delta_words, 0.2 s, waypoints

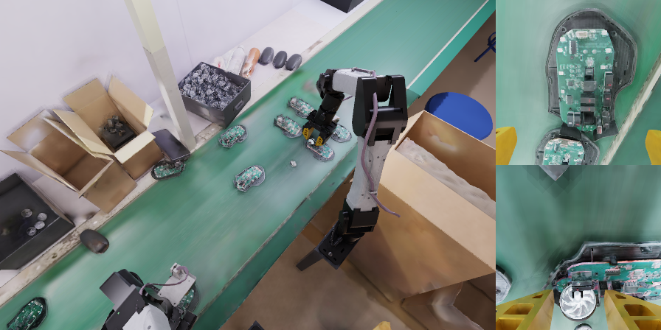R 235 784 527, -19 95 -25, 74 -3 -68, 34. L -197 754 -13, -1 100 0, 88 1 -48, 90. Camera 811, 0 88 47, 100 0 0

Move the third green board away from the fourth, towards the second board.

R up 17 away 4 tipaway 3 open 5 L right 3 down 20 tipnear 1 cw 1 tipright 1 close 1
